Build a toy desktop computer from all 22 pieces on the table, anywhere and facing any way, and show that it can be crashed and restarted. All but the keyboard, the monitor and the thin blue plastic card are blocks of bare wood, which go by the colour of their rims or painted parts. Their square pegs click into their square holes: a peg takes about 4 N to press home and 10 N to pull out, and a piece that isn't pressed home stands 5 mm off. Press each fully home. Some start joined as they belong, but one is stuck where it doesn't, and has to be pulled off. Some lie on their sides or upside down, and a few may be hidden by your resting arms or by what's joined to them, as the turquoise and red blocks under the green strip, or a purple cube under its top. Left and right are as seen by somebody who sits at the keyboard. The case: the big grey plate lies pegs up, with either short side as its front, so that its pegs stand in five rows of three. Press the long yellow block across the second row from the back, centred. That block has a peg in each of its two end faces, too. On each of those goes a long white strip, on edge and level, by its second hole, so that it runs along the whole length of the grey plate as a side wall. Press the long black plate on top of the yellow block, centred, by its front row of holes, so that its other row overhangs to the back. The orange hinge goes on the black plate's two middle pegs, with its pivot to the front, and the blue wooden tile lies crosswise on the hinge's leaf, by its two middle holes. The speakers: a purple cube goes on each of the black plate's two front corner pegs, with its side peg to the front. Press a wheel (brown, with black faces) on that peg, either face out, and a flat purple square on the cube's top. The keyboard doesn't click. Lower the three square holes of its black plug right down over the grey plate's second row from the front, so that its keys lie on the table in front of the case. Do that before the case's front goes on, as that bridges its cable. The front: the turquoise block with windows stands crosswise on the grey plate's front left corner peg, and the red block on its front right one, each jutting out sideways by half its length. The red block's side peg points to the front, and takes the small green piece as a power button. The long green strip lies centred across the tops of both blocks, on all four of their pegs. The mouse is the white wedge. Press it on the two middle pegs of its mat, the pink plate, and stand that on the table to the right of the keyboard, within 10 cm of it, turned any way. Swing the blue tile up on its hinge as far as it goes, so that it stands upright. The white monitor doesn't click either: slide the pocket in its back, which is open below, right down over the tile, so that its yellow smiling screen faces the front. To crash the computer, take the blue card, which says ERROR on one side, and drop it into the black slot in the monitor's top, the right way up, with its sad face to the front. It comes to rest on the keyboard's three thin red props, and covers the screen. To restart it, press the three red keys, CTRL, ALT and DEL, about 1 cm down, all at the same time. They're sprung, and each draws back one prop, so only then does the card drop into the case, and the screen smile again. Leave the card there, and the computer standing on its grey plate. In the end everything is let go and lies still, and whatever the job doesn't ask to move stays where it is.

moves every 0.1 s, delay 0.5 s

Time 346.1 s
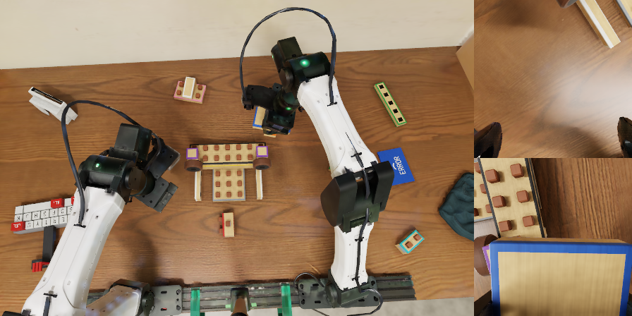C569 R518685344473596507520498598064 L449685303502598521583510445081

R475489493504498501490
R469494493503497500490
R474495495503498500490
R479505498502497500490
R485514501502497500490
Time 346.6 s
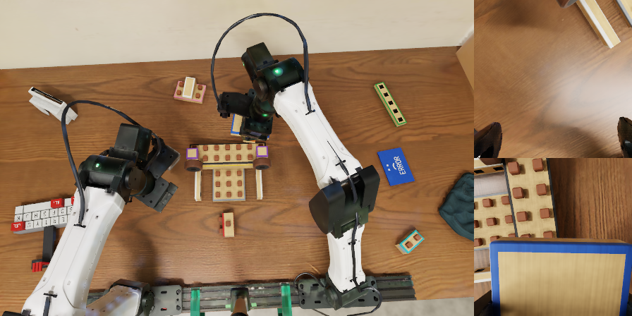C569 R505683339472596506514498599064 L449685303502598521583510445081

R485523500501496499490
R485527495499494498490
R489520496499495498490
R495516499500496499490
R500513502502497500490
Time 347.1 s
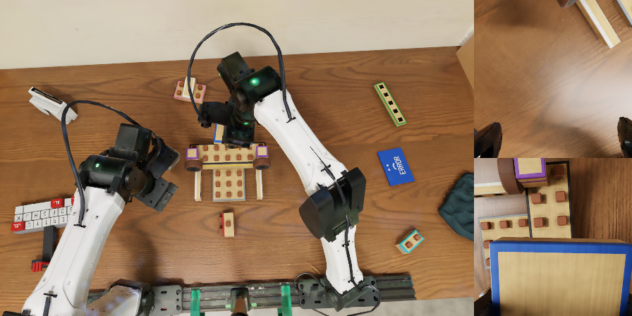C569 R494684335471595505508497600064 L449685303502598521583510445081

R501513501502498500490
R502510500
R501504501502498500490
R501501502503498500490
R500501503503498501490
